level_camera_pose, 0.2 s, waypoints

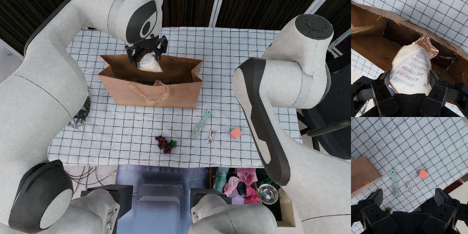R 256 667 266, 0 100 0, 78 0 -63, 85. L -99 677 383, -10 99 -14, 91 14 39, 64. Camera 1026, 0 97 26, 100 0 0
R564667316500600500578500437085 L475669346490599486591514539064

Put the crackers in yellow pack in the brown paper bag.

L471681346490599489591514539054
